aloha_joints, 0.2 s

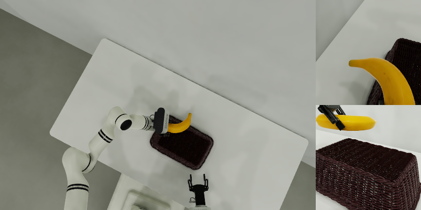R joints -39 107 -133 -108 28 5 -31, 269 -140 78, 79 33 -51, 41 -91 5, 58. L joints -49 -96 100 58 -79 -73 56, 439 78 159, 17 -58 -80, -97 -26 -1, 41. Camera 392 124 1292, 11 4 -99, 38 -92 0
[-0.852, -1.668, 1.737, 1.020, -1.373, -1.275, 0.970, 0.69, -0.675, 1.864, -2.326, -1.878, 0.492, 0.089, -0.547, 0.98]

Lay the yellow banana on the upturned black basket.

[-0.954, -1.719, 1.749, 0.869, -1.425, -1.324, 1.147, 0.00, -0.675, 1.864, -2.326, -1.878, 0.492, 0.089, -0.547, 1.00]
